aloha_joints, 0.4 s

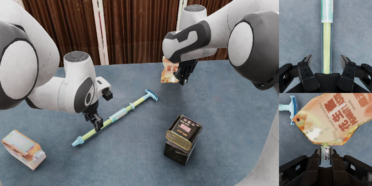R joints -11 26 16 -111 -13 135 -74, 622 -213 119, 1 -4 -100, 67 -74 4, 16. L joints -16 9 4 -147 -1 156 -6, 439 164 66, 0 0 -100, -77 -64 0, 60. Camera -96 -9 814, 68 -1 -73, -2 -100 0
[-0.272, 0.151, 0.073, -2.572, -0.016, 2.720, -0.100, 0.70, -0.200, 0.450, 0.284, -1.935, -0.235, 2.360, -1.292, 0.19]

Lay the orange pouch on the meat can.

[-0.272, 0.151, 0.073, -2.572, -0.016, 2.720, -0.100, 0.70, -0.215, 0.456, 0.297, -1.932, -0.181, 2.360, -1.344, 0.00]
